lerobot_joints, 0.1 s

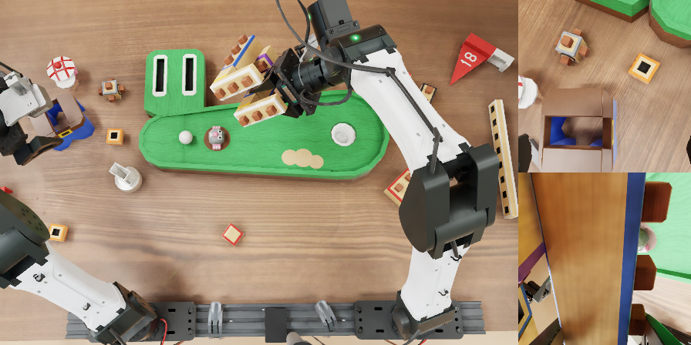R joints 20 118 102 -56 -46 57, 388 19 178, -3 75 -66, -51 -58 -64, 43. L joints 39 116 100 -73 36 102, 365 427 145, 39 -44 -81, -86 -50 -14, 98. Camera 32 22 907, 28 1 -96, -1 -100 -1
{"right_j1.pos": 20.0, "right_j2.pos": 117.8, "right_j3.pos": 102.0, "right_j4.pos": -55.6, "right_j5.pos": -45.6, "right_j6.pos": 57.2, "right_grip.pos": 43, "left_j1.pos": 39.2, "left_j2.pos": 116.2, "left_j3.pos": 99.9, "left_j4.pos": -72.6, "left_j5.pos": 35.6, "left_j6.pos": 102.4, "left_grip.pos": 99}

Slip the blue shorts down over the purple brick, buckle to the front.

{"right_j1.pos": 20.0, "right_j2.pos": 117.8, "right_j3.pos": 102.0, "right_j4.pos": -55.6, "right_j5.pos": -45.6, "right_j6.pos": 57.2, "right_grip.pos": 30, "left_j1.pos": 40.6, "left_j2.pos": 127.2, "left_j3.pos": 112.8, "left_j4.pos": -80.2, "left_j5.pos": 31.7, "left_j6.pos": 104.5, "left_grip.pos": 99}
